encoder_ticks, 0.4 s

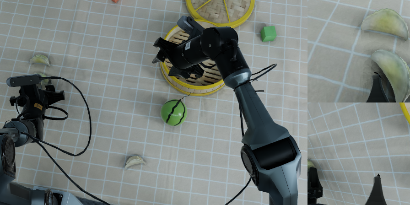R joints 32 129 -124 27 72 41, 403 50 139, 2 51 -86, -23 -83 -50, 49. L joints 15 95 -19 -2 -34 -2, 324 395 24, 74 24 -63, 31 -95 0, 43. Camera 17 5 1017, 30 6 -95, 19 -98 0
2407,3515,639,2350,2863,2519,49,2214,3134,1836,2020,1660,2029,43

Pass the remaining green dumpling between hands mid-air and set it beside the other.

2407,3515,639,2350,2863,2519,50,2211,2960,1848,1982,1822,2066,48
